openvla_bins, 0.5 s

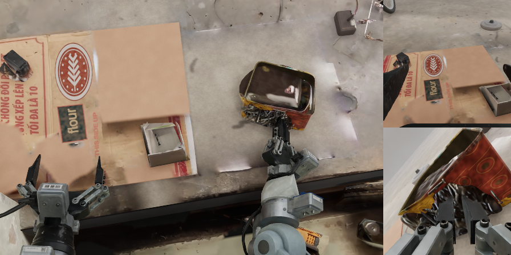R 200 -12 1105, 11 -83 55, 73 44 52, 12. L -212 49 862, 0 -78 62, 100 2 3, 101. Camera 1078, 0 -38 -92

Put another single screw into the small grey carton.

128 128 128 128 128 128 0 128 128 128 128 128 128 255
